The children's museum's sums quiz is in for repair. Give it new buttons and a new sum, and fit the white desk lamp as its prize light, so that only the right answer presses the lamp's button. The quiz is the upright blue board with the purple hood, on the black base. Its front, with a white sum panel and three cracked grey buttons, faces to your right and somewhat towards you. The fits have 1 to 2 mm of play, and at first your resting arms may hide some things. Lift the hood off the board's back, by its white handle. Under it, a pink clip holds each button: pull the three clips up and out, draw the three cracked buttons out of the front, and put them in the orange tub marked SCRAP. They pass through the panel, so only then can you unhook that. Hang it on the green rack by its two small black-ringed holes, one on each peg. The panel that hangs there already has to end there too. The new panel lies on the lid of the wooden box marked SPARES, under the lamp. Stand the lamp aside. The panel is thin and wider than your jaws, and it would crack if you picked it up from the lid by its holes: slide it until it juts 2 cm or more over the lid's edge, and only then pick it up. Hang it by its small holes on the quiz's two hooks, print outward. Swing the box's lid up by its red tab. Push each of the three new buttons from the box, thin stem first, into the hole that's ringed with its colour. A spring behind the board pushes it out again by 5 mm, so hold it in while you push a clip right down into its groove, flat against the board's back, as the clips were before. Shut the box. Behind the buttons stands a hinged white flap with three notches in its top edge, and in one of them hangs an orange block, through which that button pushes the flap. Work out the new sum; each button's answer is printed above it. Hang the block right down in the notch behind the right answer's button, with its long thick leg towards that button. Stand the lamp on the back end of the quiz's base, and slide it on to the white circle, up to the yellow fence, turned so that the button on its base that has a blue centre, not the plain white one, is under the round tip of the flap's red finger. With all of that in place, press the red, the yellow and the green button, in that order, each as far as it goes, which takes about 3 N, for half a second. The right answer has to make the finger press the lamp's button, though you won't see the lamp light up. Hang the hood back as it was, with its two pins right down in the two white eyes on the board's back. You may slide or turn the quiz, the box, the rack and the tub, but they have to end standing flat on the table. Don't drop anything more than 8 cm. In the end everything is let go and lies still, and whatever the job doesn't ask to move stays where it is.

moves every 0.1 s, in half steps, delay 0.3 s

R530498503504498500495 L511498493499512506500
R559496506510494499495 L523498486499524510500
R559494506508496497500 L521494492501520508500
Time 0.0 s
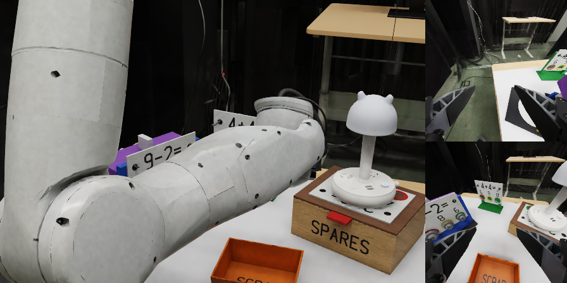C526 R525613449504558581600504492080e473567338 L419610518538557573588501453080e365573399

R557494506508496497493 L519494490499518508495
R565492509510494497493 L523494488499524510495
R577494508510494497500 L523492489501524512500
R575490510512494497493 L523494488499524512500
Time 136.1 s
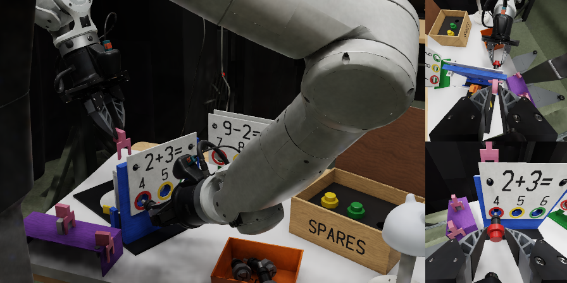C526 R477635454441550563574501568033e536539370 L460605471533589469430501428009e372504477

R500498504 L498524500
R500496504 L500524498
R500496504 L500520498
L500516498e500518500
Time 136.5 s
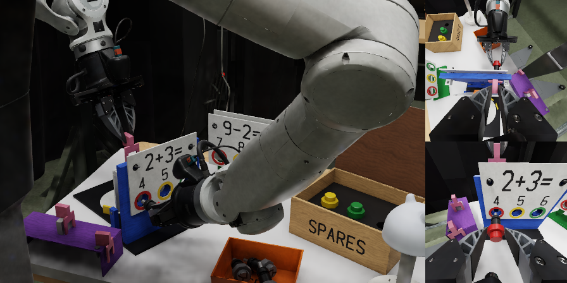C526 R477635454441550564574501568033e536539370 L461609472531589467427500432009e378506477

L500514498
L502512498
L500512500
L502512500
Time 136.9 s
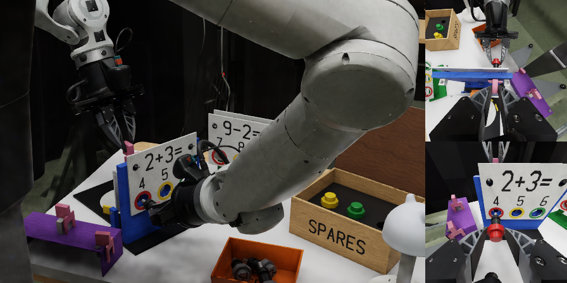C526 R477635454441550564574501568033e536539370 L461612472531589467426500432009e378508477

L502506500
hold
hold
hold
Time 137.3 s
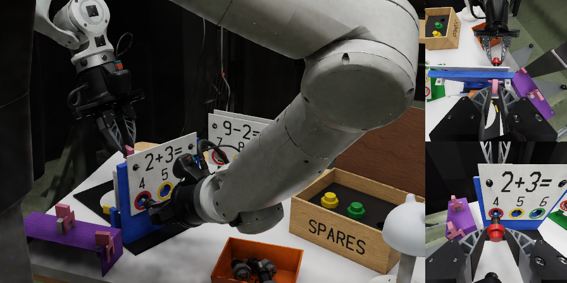C526 R477635454441550564574501568033e536539370 L461614472531589467427500432009e379510477

R502502498
R506504497500502500490
R500506502 L502510498
R491506509 L506518495
R482504516 L503524494
R480502522 L502524496
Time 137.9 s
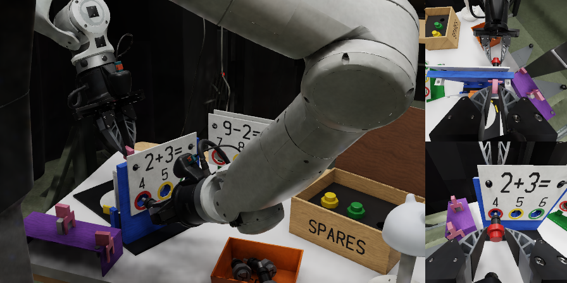C526 R477635455441549564574500567033e536540371 L461614472531589467427501432009e379510477

R480500524 L500524498
R480500522 L500522498
R486502516 L500514498
R489502513 L500506498
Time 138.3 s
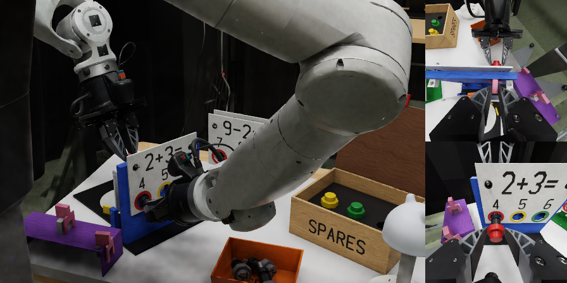C526 R473635458441550564574501567033e535541373 L462619471531589467427501432009e381513477

R489502513
R489500513
R493502509
R495502509
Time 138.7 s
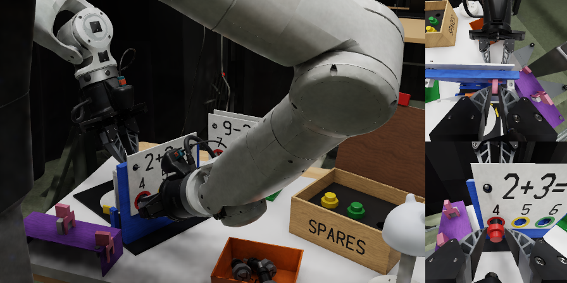C526 R471635461441549564574501567033e534543374 L462620471531589467427500432009e382514476

R493502509
R491500511
R493500511
R495500507
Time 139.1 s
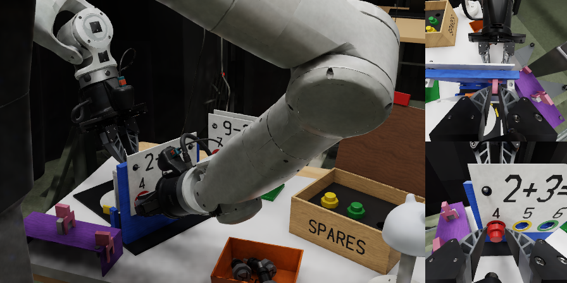C526 R470635462441550564574501567033e533543376 L462621471531589467427500432009e382514476

R496500504
hold
hold
hold
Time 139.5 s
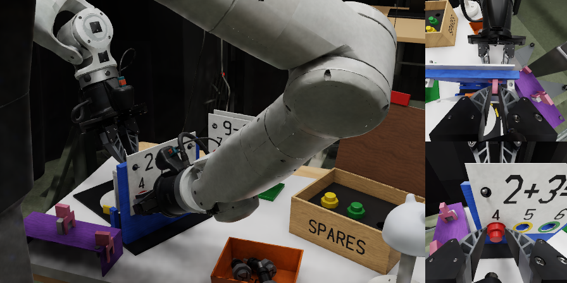C526 R469636463442550564574501567033e533544376 L462621471531589467427500432009e382514476

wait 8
L500510500
L500518500
L500524498
L500522498
L498518498
L500510500
L500510500
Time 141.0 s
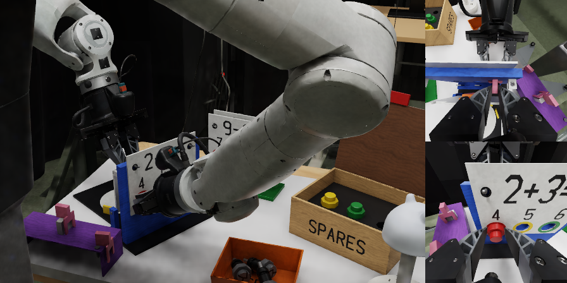C526 R469636463442550564574501567033e533544376 L462625471531589467427501432009e383516476

L500510500
L500512500
L500512500
L500512500
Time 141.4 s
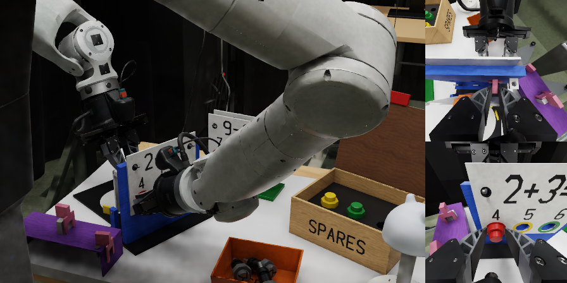C526 R469636463442550564574501567033e533544376 L462627471531589467427500432009e384518476

L500508500
L500504500
L500504498
L500504498
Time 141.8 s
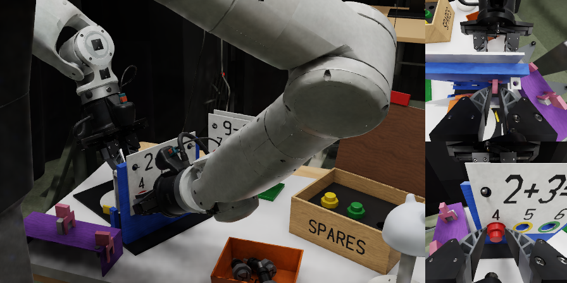C526 R469636463442550564574501567033e533544376 L462629471531589466426500432009e384519475

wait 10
L500504500500498502514
L500504500500500502511
L500502500500500500507
L496500504
L496500504
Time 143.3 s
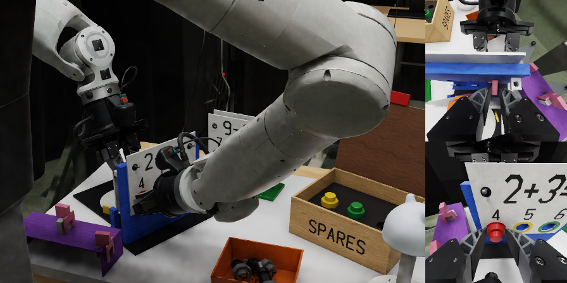C526 R469636463442550564574501567033e533544376 L462629470531589466426500432019e385519475

L497500506
R500500500500500500514 L497500506
R500500500500500500512 L497500506
R500500500500500500509 L497500506
